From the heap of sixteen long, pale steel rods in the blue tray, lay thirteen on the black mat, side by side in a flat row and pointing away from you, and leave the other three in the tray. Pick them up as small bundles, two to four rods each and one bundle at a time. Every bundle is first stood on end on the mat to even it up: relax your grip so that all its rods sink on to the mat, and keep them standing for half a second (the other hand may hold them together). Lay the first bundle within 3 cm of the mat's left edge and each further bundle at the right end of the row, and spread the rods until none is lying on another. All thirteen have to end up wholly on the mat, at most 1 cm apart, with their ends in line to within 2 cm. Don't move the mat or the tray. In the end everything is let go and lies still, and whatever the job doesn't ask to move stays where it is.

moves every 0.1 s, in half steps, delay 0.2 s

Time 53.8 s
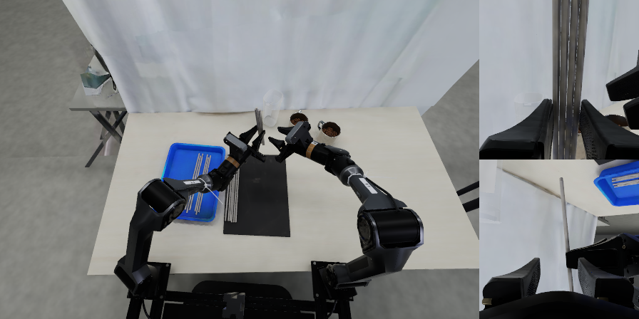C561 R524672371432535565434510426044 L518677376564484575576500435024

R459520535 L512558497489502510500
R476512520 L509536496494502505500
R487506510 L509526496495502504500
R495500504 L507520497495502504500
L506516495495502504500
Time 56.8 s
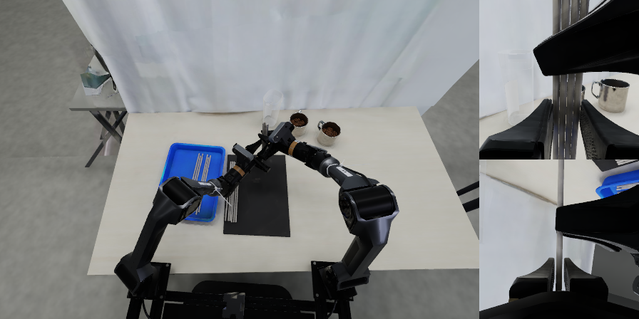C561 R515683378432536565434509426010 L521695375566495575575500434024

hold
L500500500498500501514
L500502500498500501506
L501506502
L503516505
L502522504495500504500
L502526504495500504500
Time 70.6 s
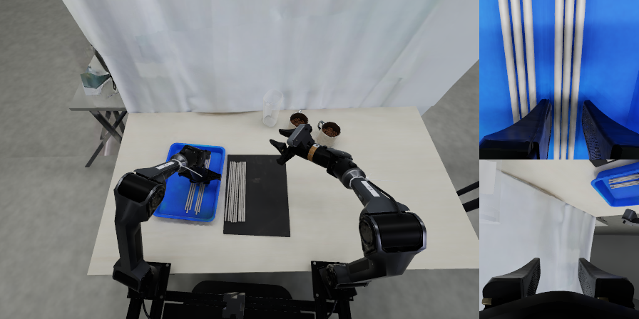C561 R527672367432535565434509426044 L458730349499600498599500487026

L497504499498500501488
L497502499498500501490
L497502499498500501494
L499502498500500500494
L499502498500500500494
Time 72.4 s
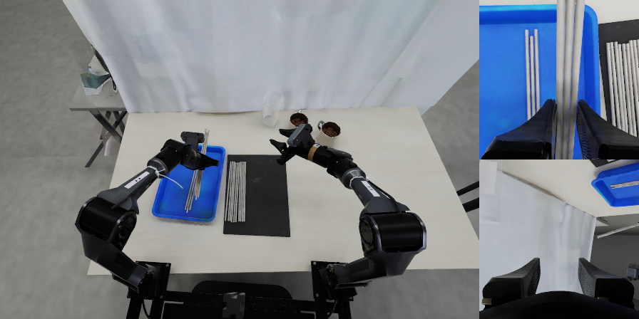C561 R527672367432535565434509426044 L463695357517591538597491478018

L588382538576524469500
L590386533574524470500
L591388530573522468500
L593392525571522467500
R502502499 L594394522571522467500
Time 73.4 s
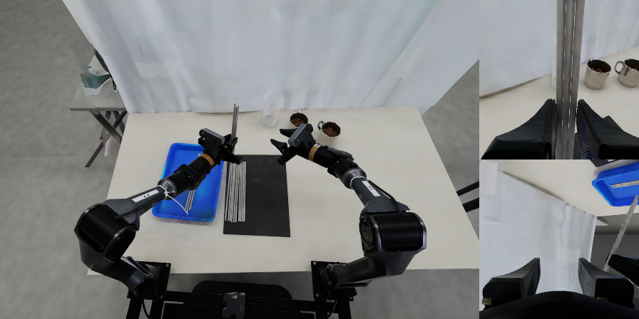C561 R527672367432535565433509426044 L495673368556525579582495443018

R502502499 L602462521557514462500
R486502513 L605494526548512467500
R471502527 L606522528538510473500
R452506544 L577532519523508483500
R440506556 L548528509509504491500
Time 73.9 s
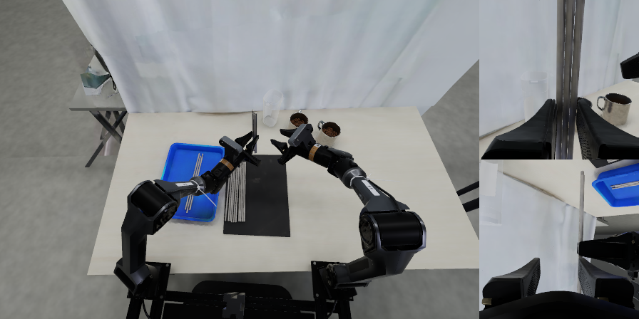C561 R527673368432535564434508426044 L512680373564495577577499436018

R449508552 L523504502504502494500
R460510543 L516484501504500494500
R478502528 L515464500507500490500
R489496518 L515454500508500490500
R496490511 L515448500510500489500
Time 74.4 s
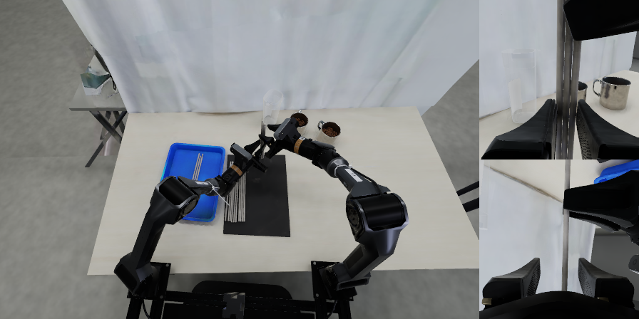C561 R517677376432536563435508425044 L519695375566497575575500434018

R497490508 L513446500510500489500
R497490508 L513446500510500489500
R497490508 L513446500510500489500
R498492505 L511452499508500490500
R499496503 L506462499507500492500
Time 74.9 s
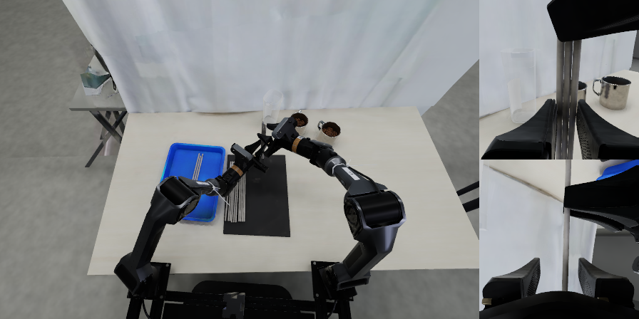C561 R517676377432536564434509425044 L520694375566496575575500434018

L503470501506500493500
L500482500
L500492500
hold
hold
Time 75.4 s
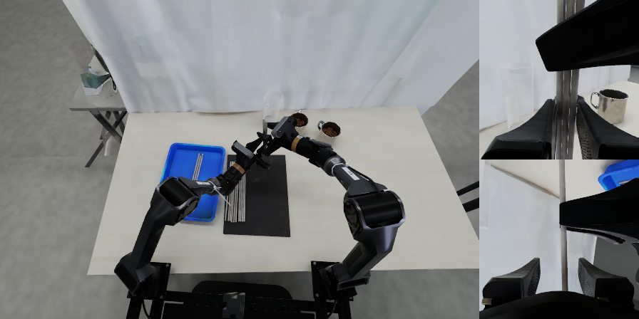C561 R517676378433535565433509426044 L521689375566491575575500434018

hold
R500516500498500501494 L500518500497500503500
R500534500498500501494 L500534500494500505500
R500546500498500501488 L500540500494500505500
R498554496498498501488 L500546500493500508500
R497538493498498501488 L500540500494500507500
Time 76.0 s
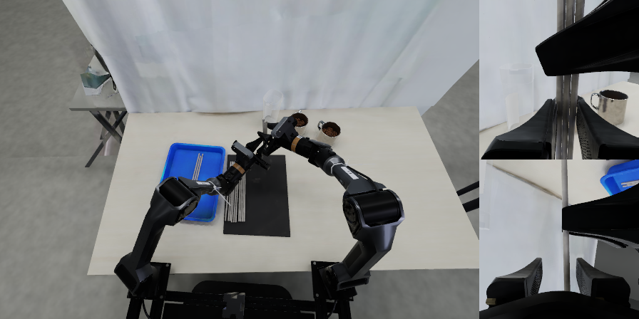C561 R517679379433535566433510427034 L521690375566491575575500434018

R496522491498496501488 L500530500495500504500
R496510491499496503488 L500524500
R497506493499498503490 L500522500
R499506494498498501494 L502522499
R502506495 L502522499
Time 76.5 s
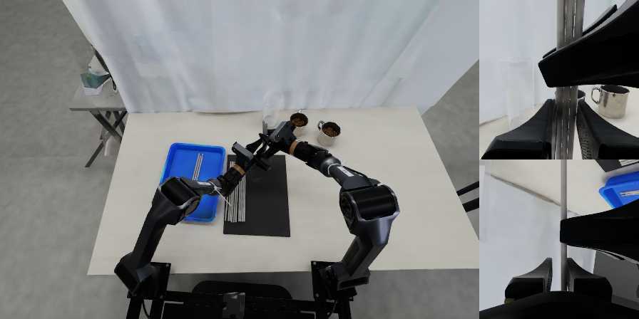C561 R516683378433536565433510426014 L520692375566493575575499434018

R500504496 L499520498
R501504497 L499516498
R501502497 L499508498
hold
hold
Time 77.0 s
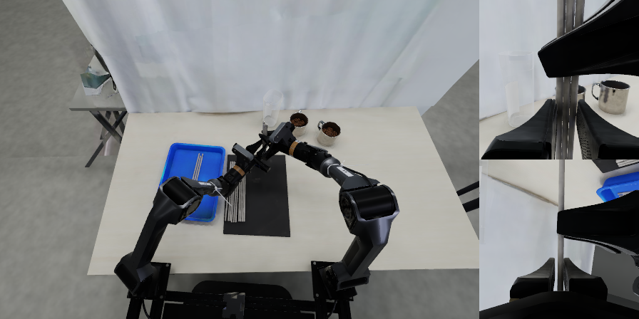C561 R516684378432536564434509425009 L520695375566494575575499434018

hold
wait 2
L500502500498500501514
L500502500498500501506
L502504504
L504506505
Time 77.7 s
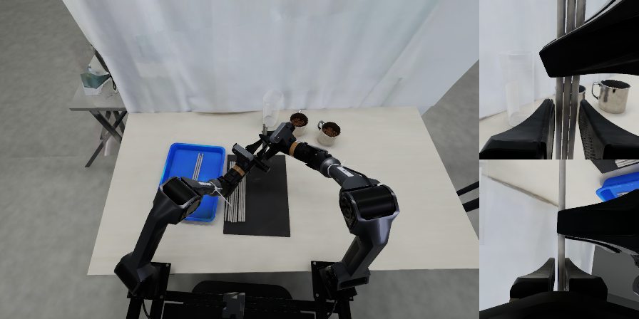C561 R516684378432536564434509425009 L520695375566494575575499434027

L504508505
L504508505
L503510503
L503512503
L501512502
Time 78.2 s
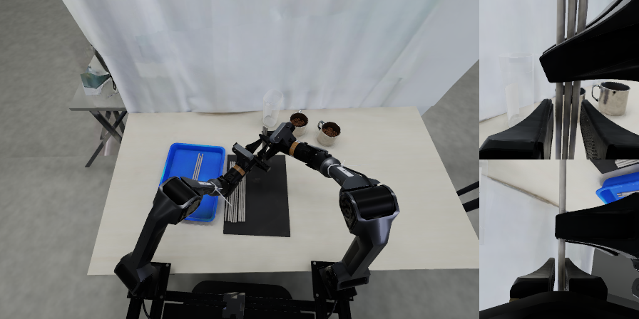C561 R516684378432536564434509425009 L521694376566493575575499434024

L503512501
L501512502499500503494
L500512500499500503494
L500508500499500503488
L500504500498500501489
R499488498 L500492500500500500490
R498476496 L500480500502500499494
R497472497 L500476500502500499494
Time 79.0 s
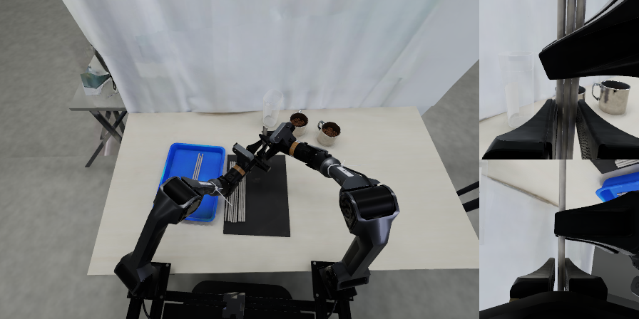C561 R516684377432536564434509425009 L521695376566494575575500434017

R498470501 L499474498503500497494
R499476503 L497474499503500497504
R499478503 L499474498
R498482505 L499474498
R498484505 L497474499
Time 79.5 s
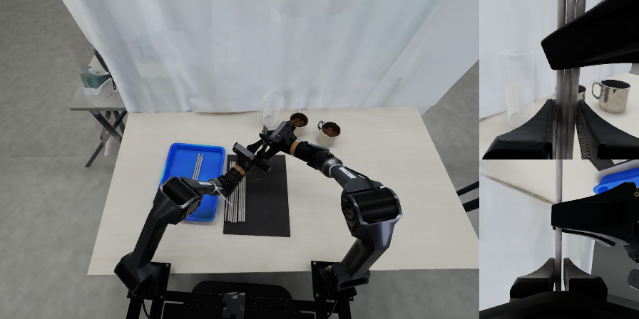C561 R516682377432537564434507425009 L521695376566495575575500434017

R497484503 L497474499505500496500
R497484503 L497476499505500496500
R500488504 L497476499505500496500
R499494503 L497480499
L498484501
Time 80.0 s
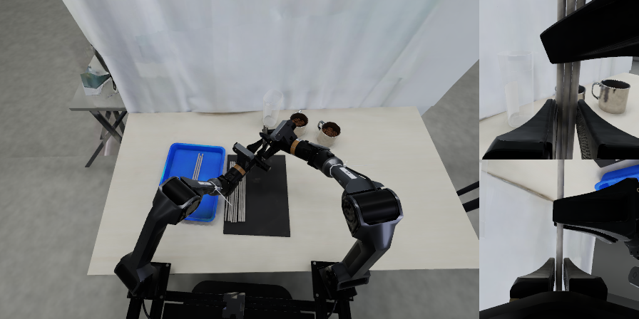C561 R516680377432536564434508425009 L521694376566495575575500434017

L498490501
L498494501
L498496501
hold
hold
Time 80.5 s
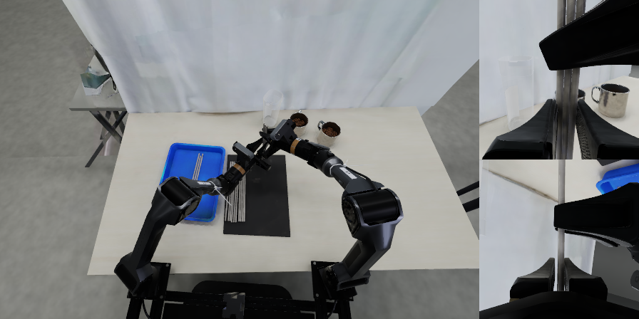C561 R516680377433536564434509426009 L521692376566493575575500434017

hold
hold
hold
R504496498500500500535 L502498499
R506492495501500502535
R524482480500500500521 L500488500502500499500
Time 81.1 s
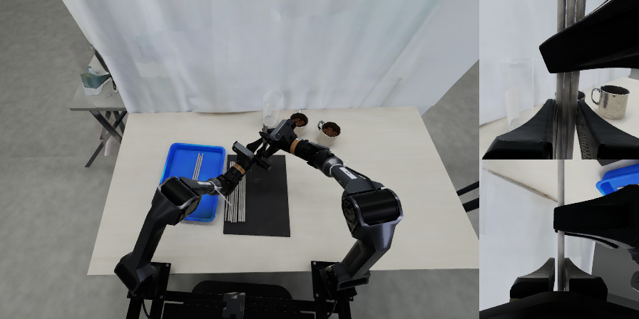C561 R516679377432536564434509426023 L521691376566493575575500434017

R540474464 L500478500504500498500
R553476453 L500464500505500496500
R555480448 L499454498506500495500
R558482444 L498456496488500508500
R561480441 L497460495469500523500
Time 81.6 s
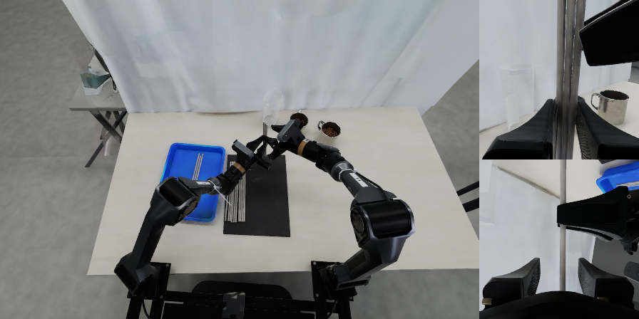C561 R523673371433535565433511426044 L521687376565490575575500434017

R556482445 L494486487450500530500
R549486449 L491510480441500530500
R536494459495498504500 L487536471435498526500
R527500468495498504500 L486548465431498523500
R515504480 L486550460430494521500
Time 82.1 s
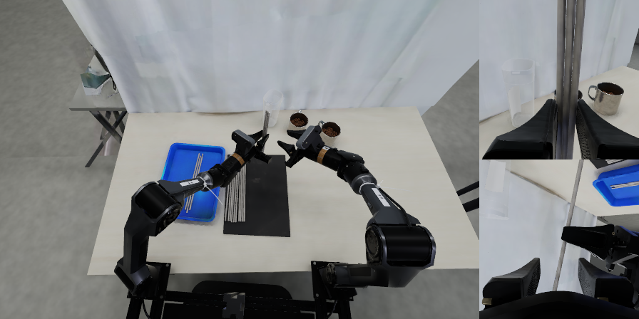C561 R533668363433535566433511426044 L519680374565515574576494435017

R508506488 L488542459434492520500
R503508492 L487536458437490520500
R501508493 L488536455439488520500
R501508493 L485542454438484522500
R500508496 L484546452438482522500
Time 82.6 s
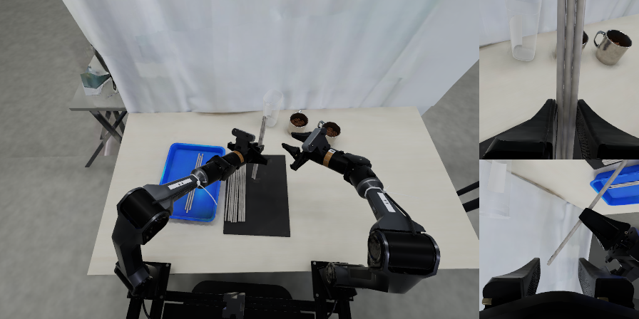C561 R536667360432534565434510426044 L515690366554559560582478448017

R501504497 L483554448439480526500
L480564448441480530500
L476580443440478532500
L475586441441478534500
L472592440443478538500
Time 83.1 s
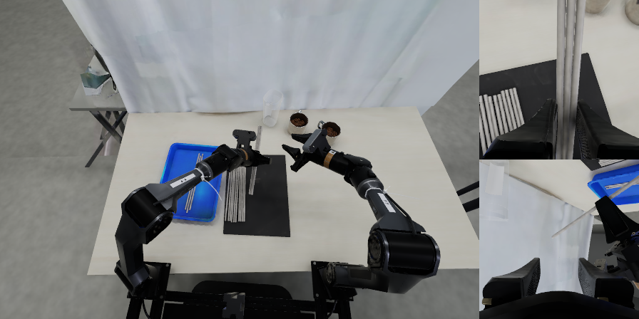C561 R536668359432535564434508425044 L511698358536585539592474471017

L471596438443478539500
L473602437446480540500
L472608440449482541500
L479596455460488532500
L486580465470494525500
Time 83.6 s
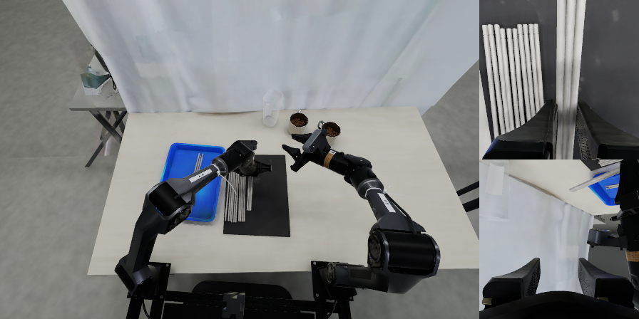C561 R536668359432535564434508425044 L507714350513598514599489491017

L491554476479498516500
L494538478483500510500
L494522478486500509500
L494514478490500507500
L493510481490500507500
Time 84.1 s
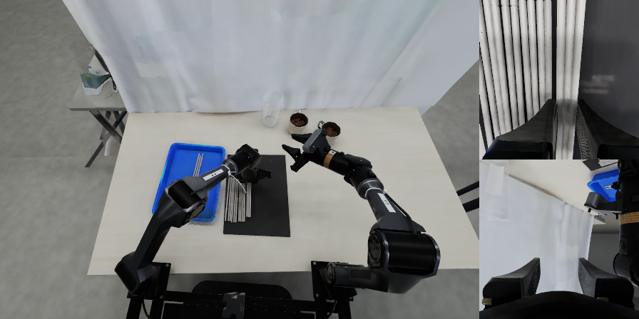C561 R536668359432535564434508425044 L505726347501600502600499496017

L495508480490500507500
L495508480490502507500
L493508479490502507500
L493508481491502504500
L499506487495502503500
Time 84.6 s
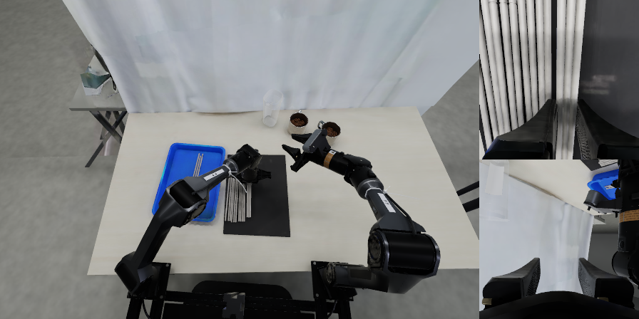C561 R536668359432535564434508425044 L505727347500600501600500496017

L499502494
L500502496
hold
hold
hold
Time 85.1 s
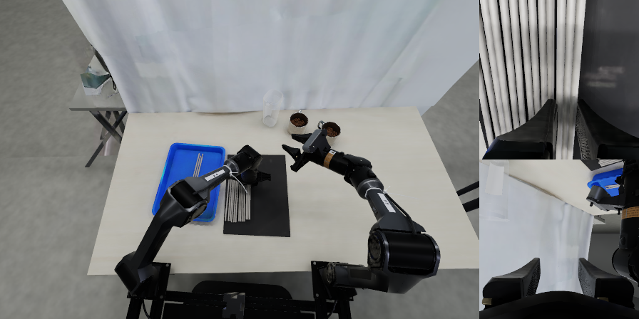C561 R536668359432535564434508425044 L504728345499600498600501496017

L500504500
L497508499498500501500
L497510499
L497510499
L497508499498500501514
L498506501
L498504501500500500496
L496504502501498502490
L496484502505498497495
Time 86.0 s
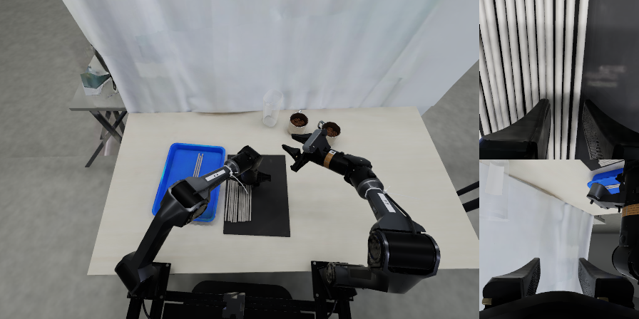C561 R536668359432535564434508425044 L504728345498600497600501496025

L498466501511498490500
L496434500519500484540
L496410502527500477540
L486400493530500475540
L475400483529500473540
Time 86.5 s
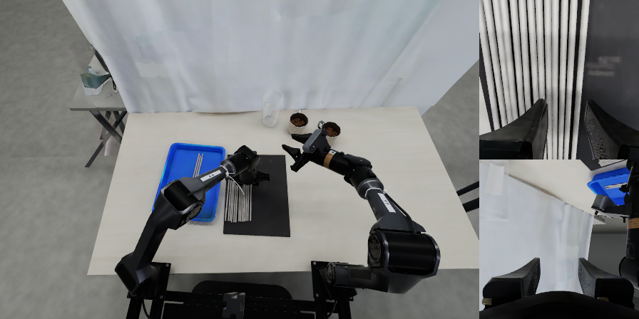C561 R536668359432535564434508425044 L503720343504600503600496496053

L461406474528500476533
L454408468528500476516
L446408463528500476500
L440408462528500476500
L445420468524498480500
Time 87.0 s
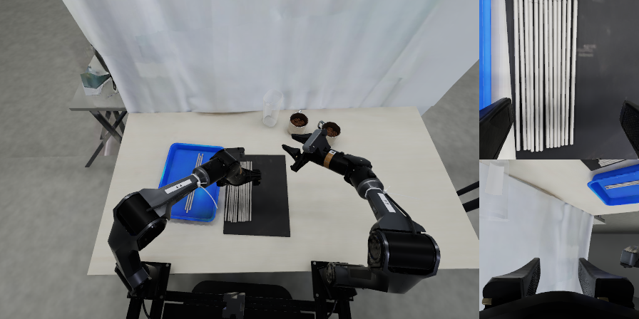C561 R536668359432535564434508425044 L497701337520596519598481494098

L452430474521498484500
L464450484516498488500
L472464491514500491500
L482482499511500495500
L491492504507500497500
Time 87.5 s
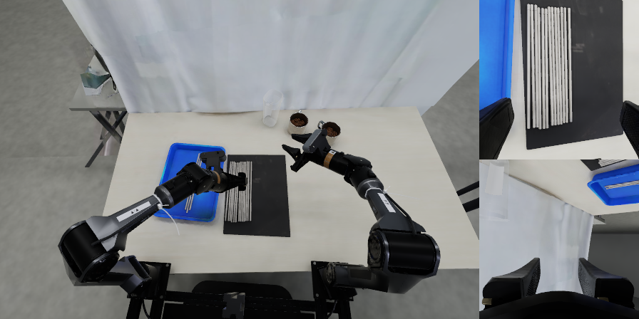C561 R536668359432535564434508425044 L488686329532590531595470491098

L494498507
L495500509
L495500509
L495500509
L496500506
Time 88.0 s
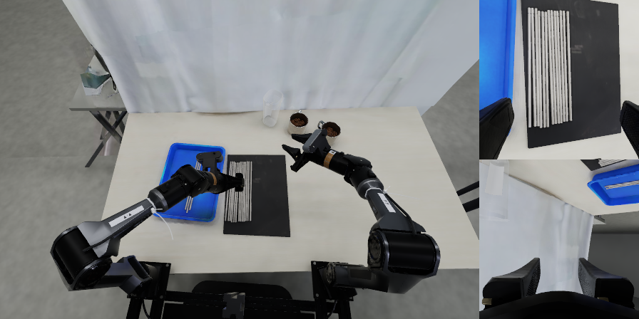C561 R536668359432535564434508425044 L487684329533589533594468490098

L497500503
hold
hold
hold
hold
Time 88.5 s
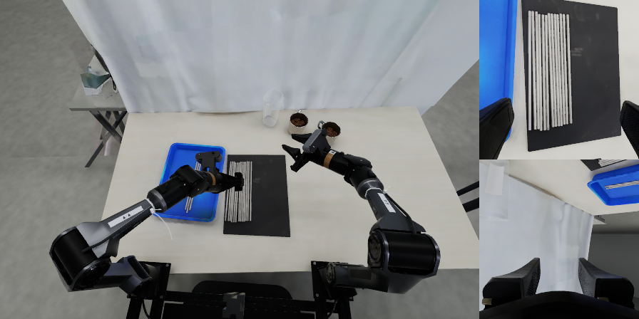C561 R536668359432535564434508425044 L487684330534588534594468490098

hold
hold
hold
hold
hold
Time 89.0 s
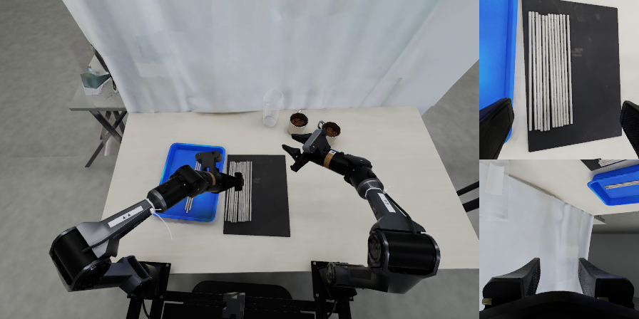C561 R536668359432535564434508425044 L486684330534588534594468490098

hold
hold
hold
hold
hold
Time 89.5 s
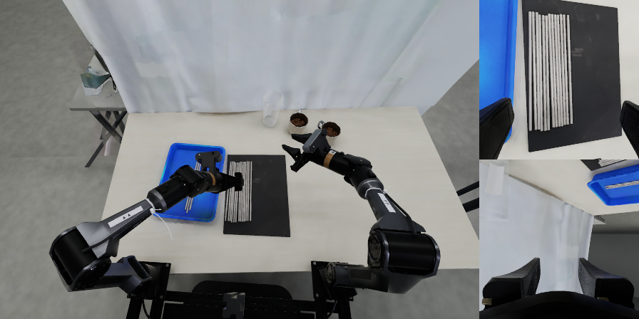C561 R536668359432535564434508425044 L486684330534588534594468490098

done
